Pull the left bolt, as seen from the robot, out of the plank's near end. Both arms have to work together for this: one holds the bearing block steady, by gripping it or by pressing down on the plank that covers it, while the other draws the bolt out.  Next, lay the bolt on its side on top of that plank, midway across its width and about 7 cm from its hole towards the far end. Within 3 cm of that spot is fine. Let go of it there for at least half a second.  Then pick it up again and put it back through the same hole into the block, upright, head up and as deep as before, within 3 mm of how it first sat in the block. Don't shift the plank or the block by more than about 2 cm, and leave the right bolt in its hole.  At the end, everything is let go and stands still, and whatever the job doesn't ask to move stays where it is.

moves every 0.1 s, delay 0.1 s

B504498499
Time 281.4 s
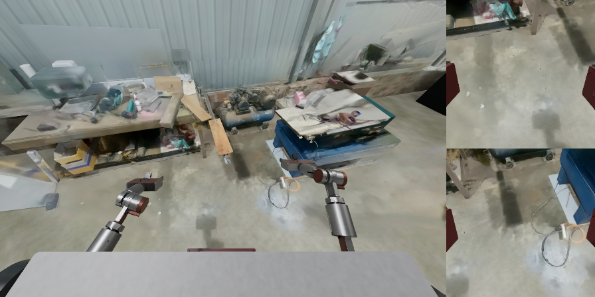C548 R602686395498563577600502502084e610653255 L397705372500568573600499501084e392656234 E500548

R498501500 B509496501
R498501500 B513494502
B517492502
B518492502
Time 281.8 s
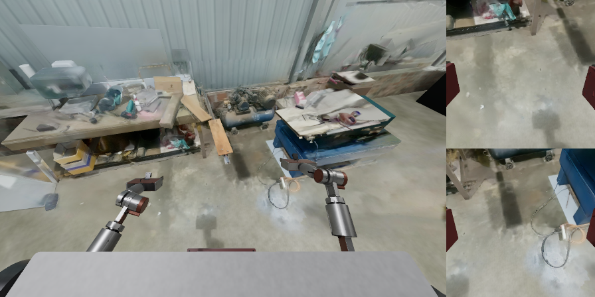C548 R602686395498563578600502502084e610653255 L397705372500568573600499501084e391656234 E500548

B519492503
B519492503
B519492504
B519491504
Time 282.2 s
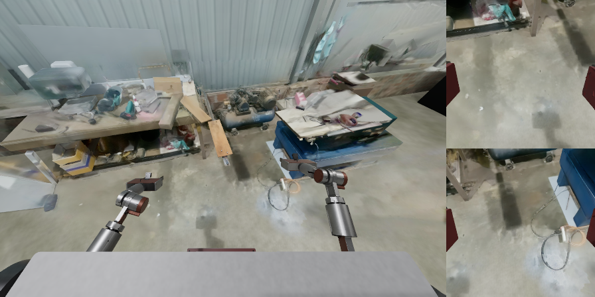C548 R602686395498563578600502502084e610653255 L397705372500568573600499501084e391656234 E500548

B518491504
B518491504
B518491503
B518492503
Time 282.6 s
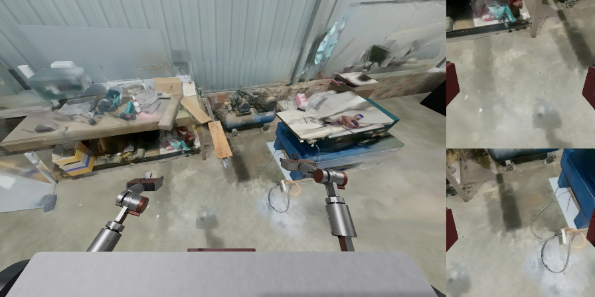C548 R602686395498563578600502502084e610653255 L397705372500568573600499501084e391656234 E500548

B519492503
B519492504
B519492504
B519491504
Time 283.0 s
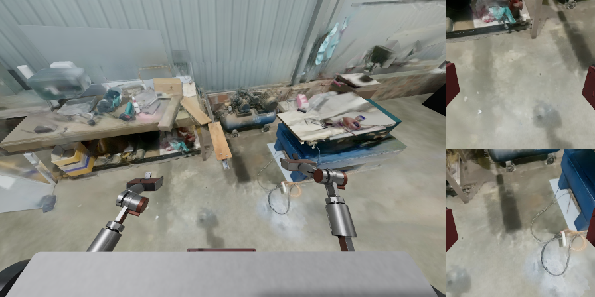C548 R602686395498563578600502502084e610653255 L397705372500568573600499501084e391656234 E500548

B518491503
B518491503
B518491503
B518492504
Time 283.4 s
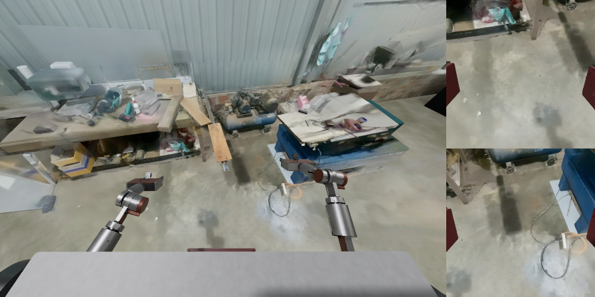C548 R602686395498563578600502502084e610653255 L397705372500568573600499501084e391656234 E500548

B519492504
B519492504
B519491503
B519491503
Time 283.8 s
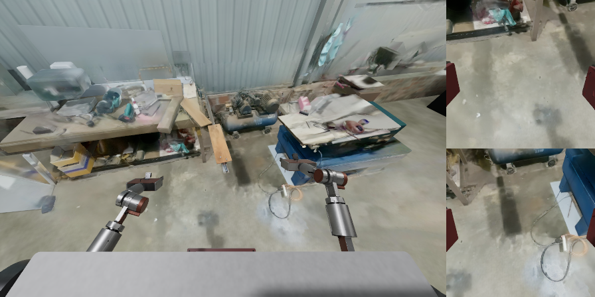C548 R602686395498563578600502502084e610653255 L397705372500568573600499501084e391656234 E500548

B519491503
B518491504
B518492504
B518492504
